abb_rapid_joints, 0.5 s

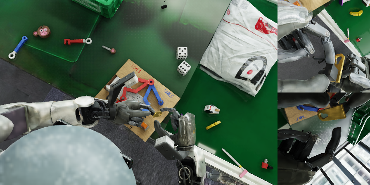R joints -7 -13 28 -95 25 -3 -19, 334 -69 224, 13 95 -29, 87 3 49, 34, tips 93 96 104, 39 145 135, 15 103 70, -4 109 76, -20 104 68. L joints -26 12 -57 -93 69 18 19, 334 -34 217, -4 -93 35, -54 32 78, 16, tips 92 -111 95, 40 -135 130, 15 -102 70, -3 -112 70, -17 -107 70. Camera 141 -94 1157, 24 13 -96, 47 -88 0
T_ROB_R: MoveAbsJ [-6.9,-12.6,28.3,-95.2,24.8,-2.7,-18.9], vmax, fine, tool0;
T_ROB_R: g_MoveTo 33.9;
T_ROB_R: Set_thumb [93.2,96.4,104.2];
T_ROB_R: Set_index [39.4,144.8,134.9];
T_ROB_R: Set_middle [14.8,103.2,69.6];
T_ROB_R: Set_ring [-3.6,108.7,76.2];
T_ROB_R: Set_little [-19.6,104.4,68.1];
T_ROB_L: MoveAbsJ [-25.9,11.7,-57.2,-92.9,68.8,18.1,19.2], vmax, fine, tool0;
T_ROB_L: g_MoveTo 15.5;
T_ROB_L: Set_thumb [91.7,-110.7,95.1];
T_ROB_L: Set_index [40.0,-134.6,130.4];
T_ROB_L: Set_middle [15.2,-101.6,70.0];
T_ROB_L: Set_ring [-2.6,-112.0,70.2];
T_ROB_L: Set_little [-17.0,-107.0,70.0];

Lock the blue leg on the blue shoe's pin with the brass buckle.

T_ROB_R: MoveAbsJ [-7.4,-10.5,29.5,-93.9,26.5,-3.8,-18.0], vmax, fine, tool0;
T_ROB_R: g_MoveTo 28.3;
T_ROB_R: Set_thumb [93.1,96.6,104.2];
T_ROB_R: Set_index [39.4,145.1,134.9];
T_ROB_R: Set_middle [14.8,103.2,69.7];
T_ROB_L: g_MoveTo 0.0;
T_ROB_L: Set_thumb [91.9,-110.4,95.1];
T_ROB_L: Set_index [40.0,-134.7,130.5];
T_ROB_L: Set_middle [15.2,-101.6,70.1];
